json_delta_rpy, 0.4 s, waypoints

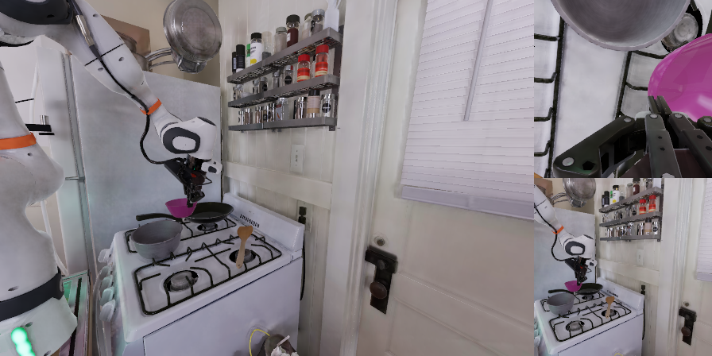R 408 223 186, -10 32 -94, -16 93 34, 4. Camera 151 -570 442, 63 76 -18, 77 -64 3

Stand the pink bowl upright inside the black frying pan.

{"arm": {"position": {"x": 108.8, "y": 73.7, "z": -27.9}, "rotation": {"roll": 1.2, "pitch": 0.7, "yaw": -12.4}, "grip": 0.00}}
